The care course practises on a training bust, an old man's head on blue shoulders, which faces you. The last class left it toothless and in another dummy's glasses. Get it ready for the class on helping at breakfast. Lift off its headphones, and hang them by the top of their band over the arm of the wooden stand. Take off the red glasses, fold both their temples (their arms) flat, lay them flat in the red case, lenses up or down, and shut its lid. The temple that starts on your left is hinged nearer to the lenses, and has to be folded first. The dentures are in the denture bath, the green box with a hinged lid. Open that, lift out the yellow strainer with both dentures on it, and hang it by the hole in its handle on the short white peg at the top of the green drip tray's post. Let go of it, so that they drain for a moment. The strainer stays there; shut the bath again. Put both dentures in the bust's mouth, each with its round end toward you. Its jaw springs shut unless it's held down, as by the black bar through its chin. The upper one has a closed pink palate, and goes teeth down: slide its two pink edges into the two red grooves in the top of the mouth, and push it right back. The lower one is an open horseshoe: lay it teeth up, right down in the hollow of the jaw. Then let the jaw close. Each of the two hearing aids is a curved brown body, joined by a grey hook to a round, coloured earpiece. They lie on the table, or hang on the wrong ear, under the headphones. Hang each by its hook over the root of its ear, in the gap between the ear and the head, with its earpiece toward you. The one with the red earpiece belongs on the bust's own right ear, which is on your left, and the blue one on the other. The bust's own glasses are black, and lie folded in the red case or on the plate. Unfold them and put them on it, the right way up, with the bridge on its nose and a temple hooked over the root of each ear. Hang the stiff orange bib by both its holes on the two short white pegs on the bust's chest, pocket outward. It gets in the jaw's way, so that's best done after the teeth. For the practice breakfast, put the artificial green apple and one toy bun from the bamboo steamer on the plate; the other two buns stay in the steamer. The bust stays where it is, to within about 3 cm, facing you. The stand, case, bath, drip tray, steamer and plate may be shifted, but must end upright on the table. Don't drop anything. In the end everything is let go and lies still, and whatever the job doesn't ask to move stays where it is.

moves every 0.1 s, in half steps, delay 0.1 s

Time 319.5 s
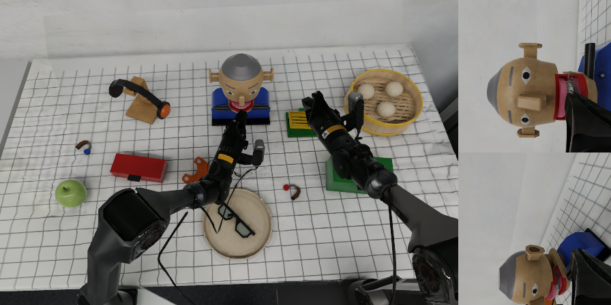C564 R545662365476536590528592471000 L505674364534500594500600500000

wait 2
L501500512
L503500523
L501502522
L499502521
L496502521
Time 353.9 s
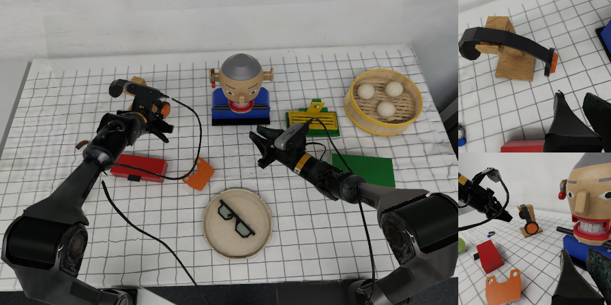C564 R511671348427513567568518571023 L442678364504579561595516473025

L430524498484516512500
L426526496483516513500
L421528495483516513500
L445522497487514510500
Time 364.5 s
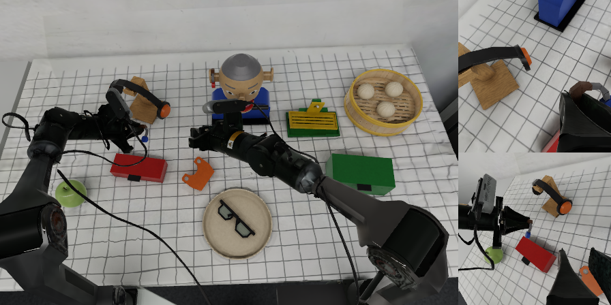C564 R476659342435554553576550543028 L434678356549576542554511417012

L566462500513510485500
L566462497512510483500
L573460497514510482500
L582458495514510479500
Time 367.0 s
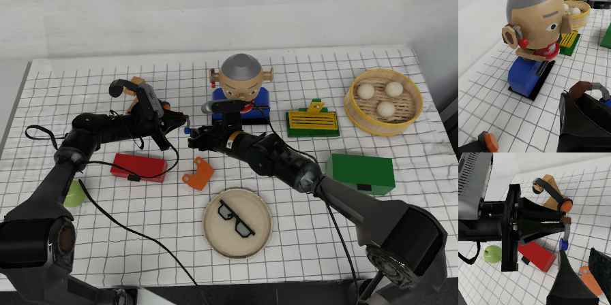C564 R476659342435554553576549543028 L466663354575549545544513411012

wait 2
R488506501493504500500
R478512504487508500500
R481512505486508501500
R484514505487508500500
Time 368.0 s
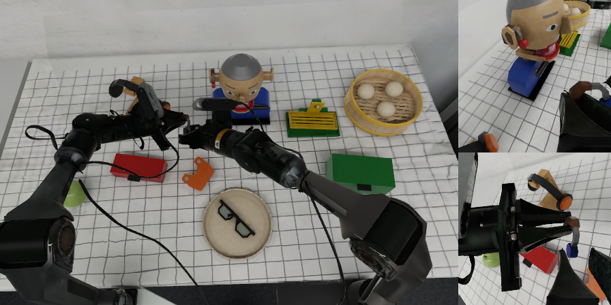C564 R471662344438559552579551535028 L466663354575549545544513411012

R489510506
R489510509
R492508506
R495504504
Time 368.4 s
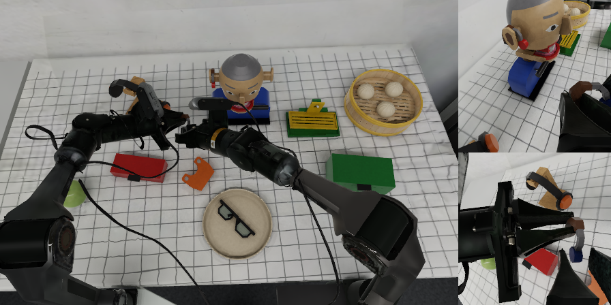C564 R469664345439560552579551534028 L466663354575549545544513411012

hold
hold
hold
hold
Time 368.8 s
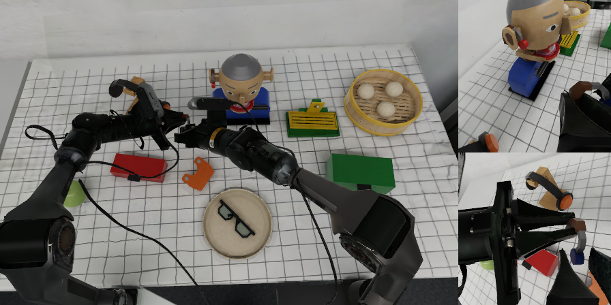C564 R469664345439561552579551533028 L466663354575549545544513411012

hold
R499500498498500501495
R499500498498500501495
R499500498500500500492
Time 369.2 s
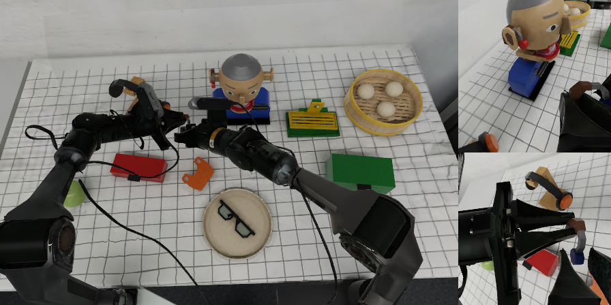C564 R469664345439561552579551533026 L466663354575549545544513411012

R499500498500500500492
R499500498498500501492
R500500500500500500493
R500500500500500500494
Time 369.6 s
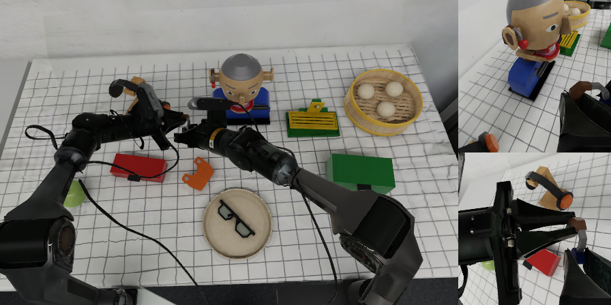C564 R469664345439561551579552533015 L466663354575549545544513411012

R500500500500500500495
R500500500500500500495
R500498500501500502495
R500498500501500502495
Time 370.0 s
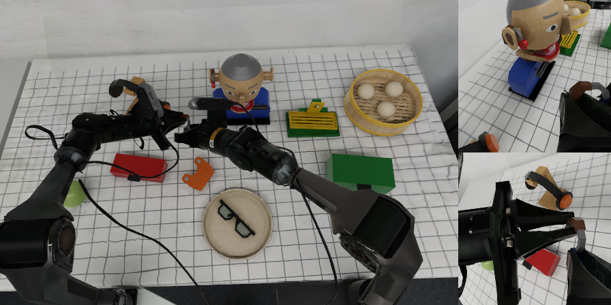C564 R469664345440561551579551532008 L466663354575549545544513411012

R500500500501500502495
R500500500501500502506
hold
hold
hold
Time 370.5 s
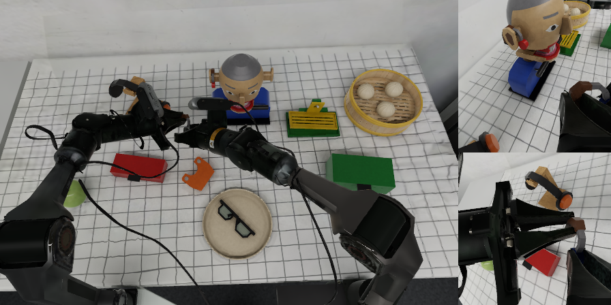C564 R469664345439561552579552533008 L466663354575549545544514411012

hold
L500502500499500498514
L500502500499500498511
L500502500499500498505
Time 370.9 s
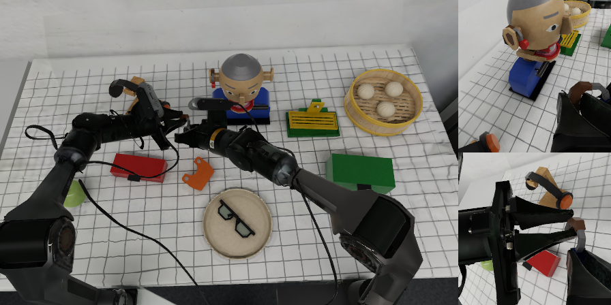C564 R469664345439560552579552533008 L466663354575549545544514411021

L500500500
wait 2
L490494493
L480490487
L478486484
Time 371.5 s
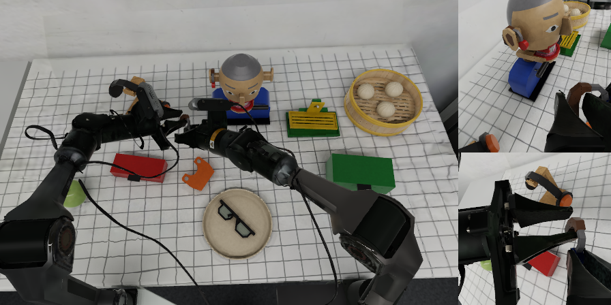C564 R469665345439560552579551533008 L466662354575549545544514411024

L477488483
L479494483
L482498483
L482500483
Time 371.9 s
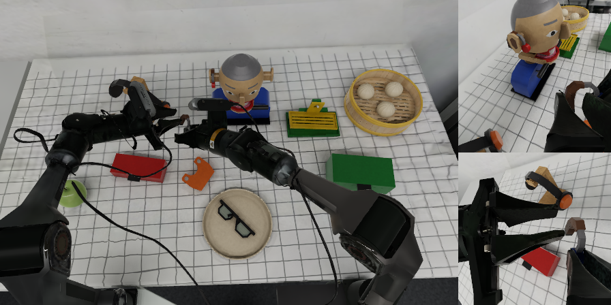C564 R469665345439560552579551533008 L463659352576547546545514412024

L482502483
L482502483
L487504487
L491506489
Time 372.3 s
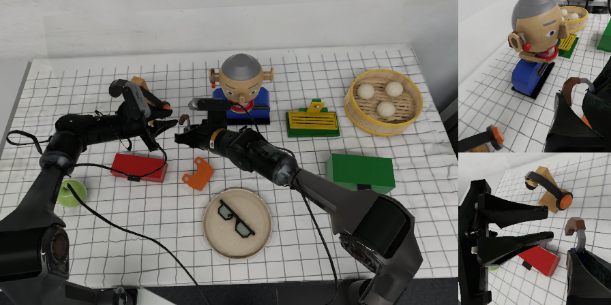C564 R469665345439560552579551533008 L461657351576547546545514412024

L494508492
L494508492
L494508492
L495508494
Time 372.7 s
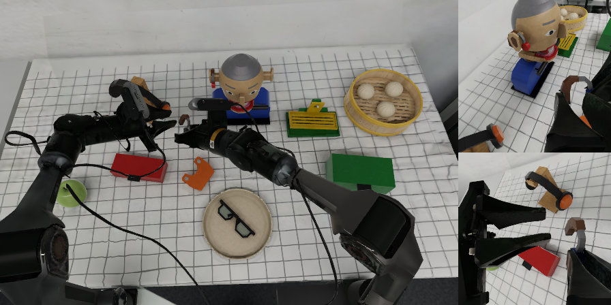C564 R469664345439560552579552533008 L460658350576547545544513411024

L498504497
hold
hold
hold
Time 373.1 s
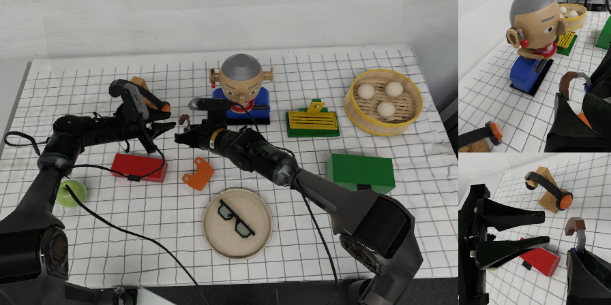C564 R469664345439560552579552533008 L460658350575548545544513411024

R529490505504506492500
R557480512508512484500
R572478515510516480500
R582480518512518476500
R589482520513520475500
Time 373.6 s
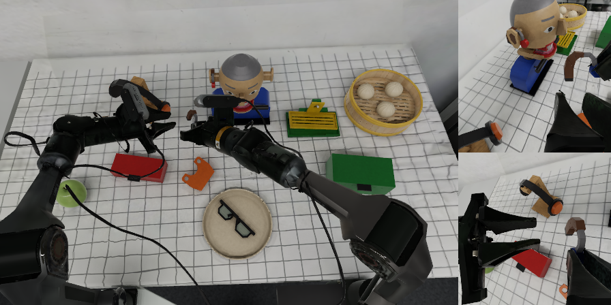C564 R475660346445561557583545532008 L460658350575548545544513411024

R593484522512522473500
R595482523512524473500
R597482524513524475500
R597482524512522476500
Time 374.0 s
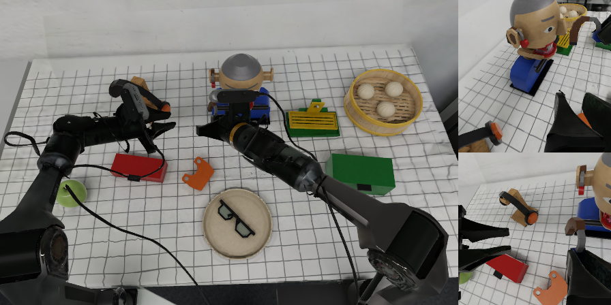C564 R489655348459562567591532526008 L460658350575548545544513411024

R596484527513524475500
R598486529512524473500
R593490529512524476500
R592502538512522476500
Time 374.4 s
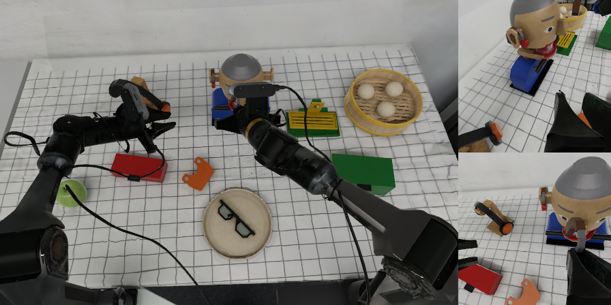C564 R500651351472561575596520520008 L460658350575548545544513411024

R586512543512522476500
R577516544511520479500
R565516538509518483500
R549516538505512486500
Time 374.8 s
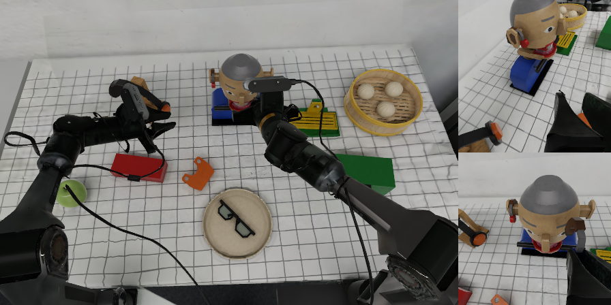C564 R514650358487556582599507511008 L460658350575548545544513411024

R534518537501510489500
R524518535500508490500
R514514532501504492500
R515508529502504493500
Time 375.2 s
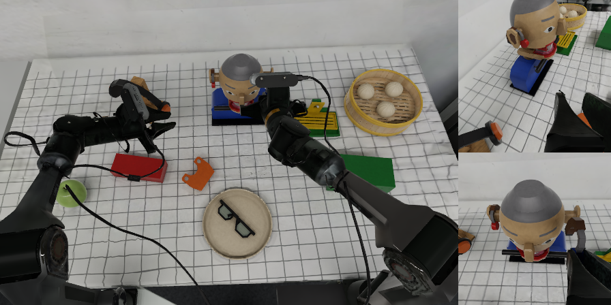C564 R519652362493556583600503506008 L460658350575548545544513411024

R515508529502504493500
R512506529502504493500
R509506528502502493500
R508506524502502493500
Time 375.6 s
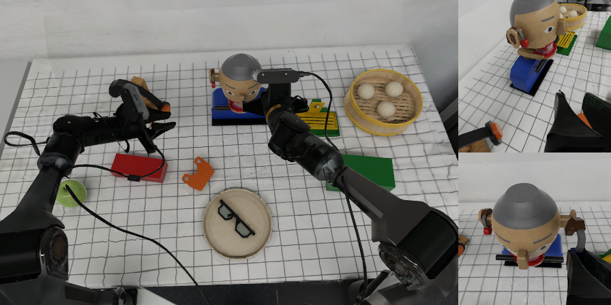C564 R520652365495555583600502505008 L460658350575548545544513411024

R507506520
R504506515
R503506513
R504506512
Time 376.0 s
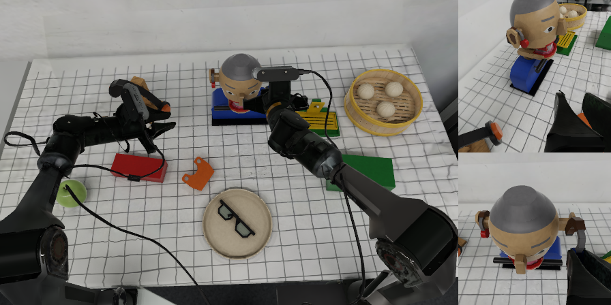C564 R521652366496555583600501504008 L460658350575548545544513411024

R504506512
R505506509
R502504506
hold
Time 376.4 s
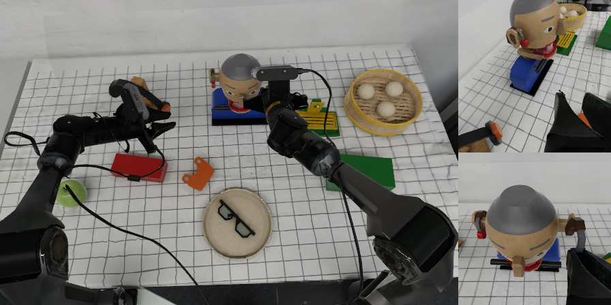C564 R521653367497555584600499504008 L460658350575548545544513411024

hold
hold
hold
R501496522
R503494540500502503500
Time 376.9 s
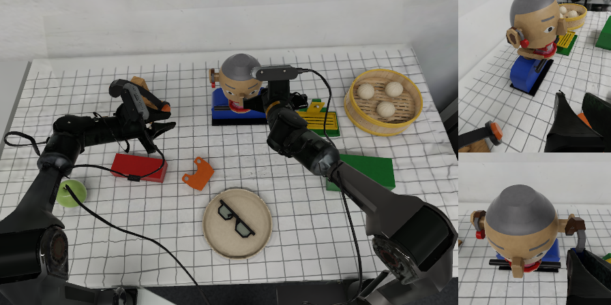C564 R521653368497554584600499504008 L460658350575548545544513411024

R505496536
R502500532
R498504530
R495504526
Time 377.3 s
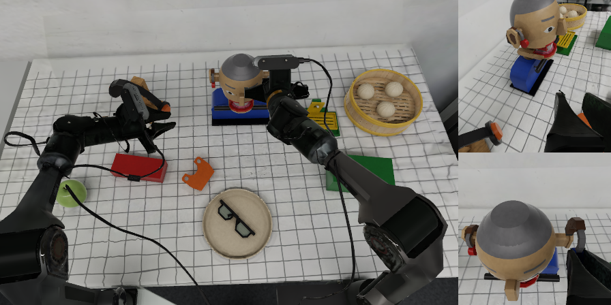C564 R522652375498554584600499502008 L460658350575548545544513411024

R497506522
R496506518
R495506516
R496506511
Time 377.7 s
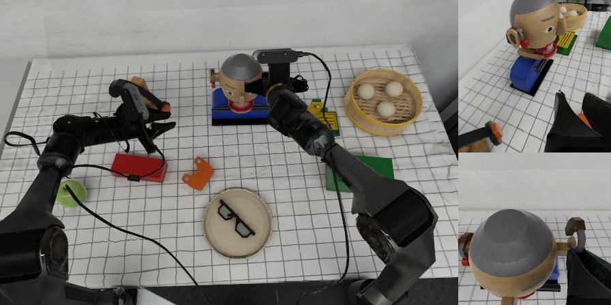C564 R522653379498554584600499502008 L460658350575548545544513411024

R495510506
R495514504
R496518501
R497516500
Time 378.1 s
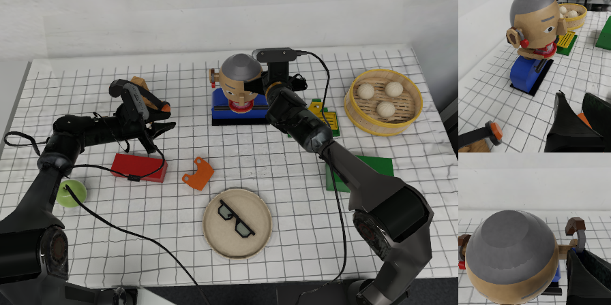C564 R522654381498554584600499503008 L460658350575548545544513411024

R499514498
R500512497
R499512496
R499512496
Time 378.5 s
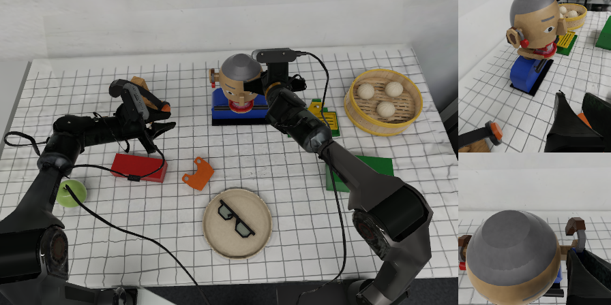C564 R522654381497554584600500503008 L460658350575548545544513411024

R499510496
R500508497
R499504498
hold
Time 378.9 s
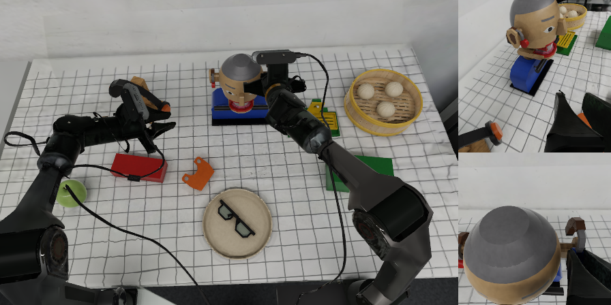C564 R522655381497555584600500503008 L460658350575548545544513411024

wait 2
R499506498
R499512498
R500518497
R500522500
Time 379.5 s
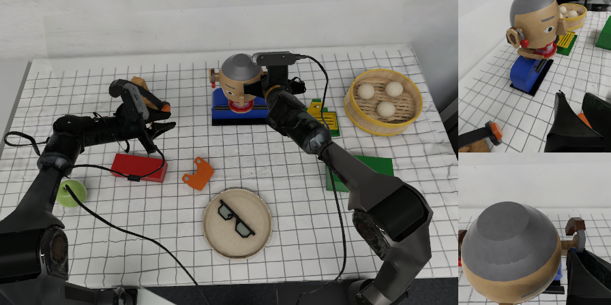C564 R522657380497555583600500503008 L460658350575548545544513411024

R500524500
R501522502
R501516502
R501514502
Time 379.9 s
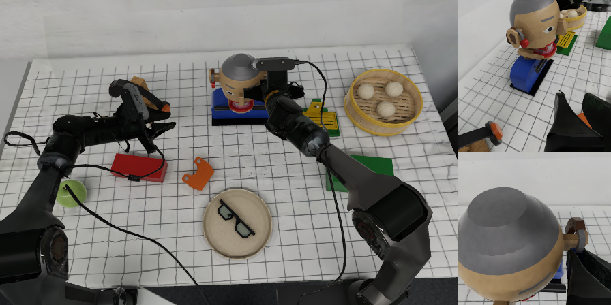C564 R522661380497555583600500503008 L460658350575548545544513411024

R504514502
R504514502
R505516504
R505516506
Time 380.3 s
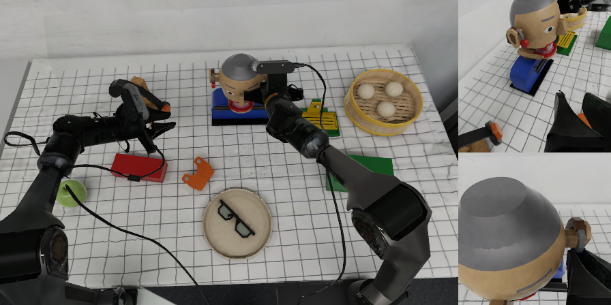C564 R522663380497555584600500504008 L460658350575548545544513411024

R505512506
R504506505
R504502502
hold
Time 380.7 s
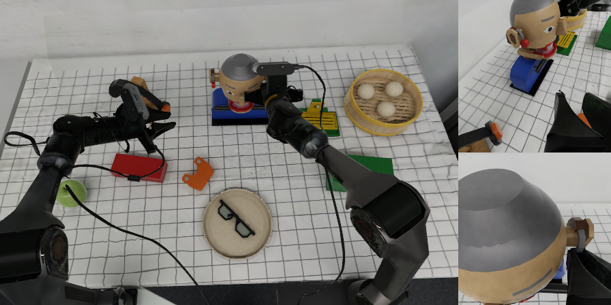C564 R522664381497555584600500504009 L460658350575548545544513411024

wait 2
R503500500499500498514
R501500502499500498511
R501500502500500500506
hold
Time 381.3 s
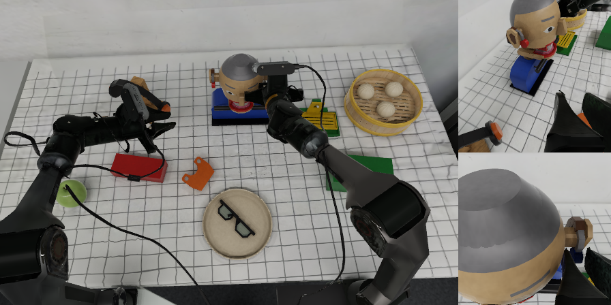C564 R522665381497555584600500504019 L460658350575548545544513411024

hold
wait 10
R499500483 L525516486498512507526
R500500467 L546530472495522514526
R498500461 L554534469495524514513
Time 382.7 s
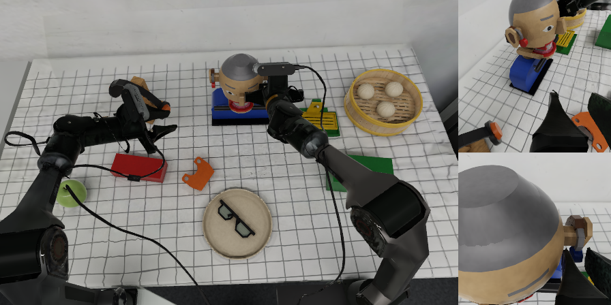C564 R523666380498556583600500503019 L461659349575550543542513410042

R499492443 L559538462494528515500
R503488425 L558542461492528516500
R505488421 L555542463491528515500
R505488448 L557544459492530516500
